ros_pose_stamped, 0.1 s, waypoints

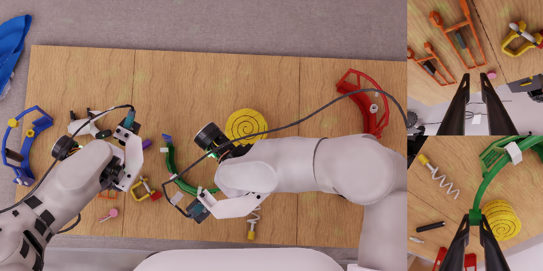R 233 -27 133, -2 1 -100, 76 66 -1, 11. L 241 186 70, -14 7 -99, -51 -86 1, 14. Camera 141 26 1058, 18 0 -98, -3 -100 0
right_pose: {position: {x: 0.2326, y: -0.0271, z: 0.1332}, orientation: {x: -0.415, y: -0.910, z: -0.001, w: 0.012}}
right_gripper: {position: 0.0111}
left_pose: {position: {x: 0.2413, y: 0.1859, z: 0.0700}, orientation: {x: -0.962, y: 0.263, z: 0.077, w: 0.014}}
left_gripper: {position: 0.0136}

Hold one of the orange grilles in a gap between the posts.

right_pose: {position: {x: 0.2360, y: -0.0307, z: 0.1334}, orientation: {x: -0.395, y: -0.918, z: 0.000, w: 0.011}}
right_gripper: {position: 0.0000}
left_pose: {position: {x: 0.2497, y: 0.1852, z: 0.0699}, orientation: {x: -0.972, y: 0.222, z: 0.082, w: 0.010}}
left_gripper: {position: 0.0133}
